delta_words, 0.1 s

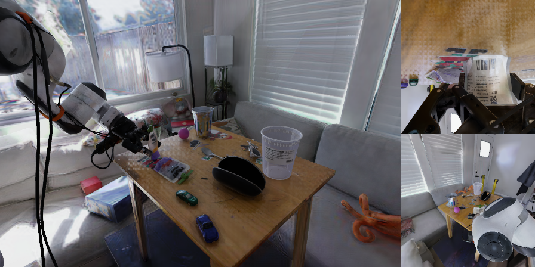R -181 369 733, 80 55 -22, 29 -4 96, 68. Camera 400, -1 39 92, 100 3 0

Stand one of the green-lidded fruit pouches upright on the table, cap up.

R left 3 down 1 away 1 tipnear 1 ccw 1 open 20
